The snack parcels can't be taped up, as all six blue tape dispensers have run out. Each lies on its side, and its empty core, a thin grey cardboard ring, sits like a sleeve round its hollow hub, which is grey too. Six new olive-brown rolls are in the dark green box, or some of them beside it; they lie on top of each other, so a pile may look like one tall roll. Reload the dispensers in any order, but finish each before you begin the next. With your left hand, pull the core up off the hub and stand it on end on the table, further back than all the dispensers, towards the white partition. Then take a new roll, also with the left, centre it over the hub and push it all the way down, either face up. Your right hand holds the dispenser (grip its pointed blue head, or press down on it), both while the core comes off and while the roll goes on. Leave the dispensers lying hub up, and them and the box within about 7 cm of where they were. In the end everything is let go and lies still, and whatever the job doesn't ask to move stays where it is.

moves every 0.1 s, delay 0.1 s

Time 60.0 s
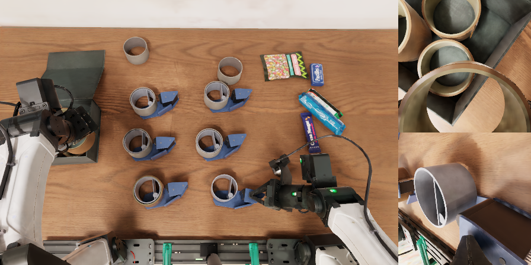C570 R537681269428568510567573488000 L420661305479592532583499556086

R509511497499502493500 L561493486506553504490
R508510498499502493500 L572494483507555503490
R508511497498502493500 L574494482508555503490
R509511497498501493500 L576495482509555503490
R509511497498501493500 L576496481509555502490
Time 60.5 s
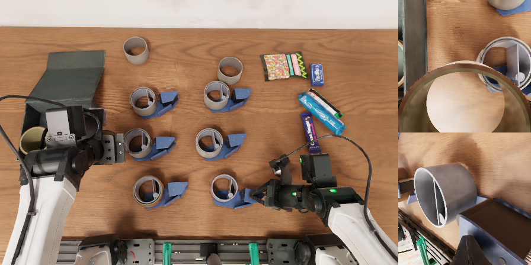C570 R537681269428568510567573488000 L446662298504590544600500491086

R508510498499501493500 L575496480509555502490
R508510498499502493500 L575496479509554501490
R508509499499502493500 L576494480509554501490
R508509499499502493500 L577493482508554501490
R508509499499502494500 L577492481508554501490
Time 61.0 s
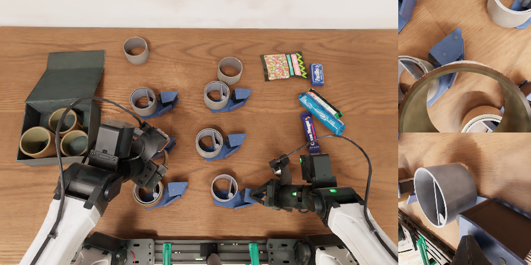C570 R537681269428568510567573488000 L479664288535588533563505422086

R508509500499502494500 L577489482509553500490
R508509500500502494500 L577483484511553497490
R508508501501502494500 L576483482511553496490
R508511496498502493500 L561487482509552497490
R508515491494501493500 L548488485508550497490
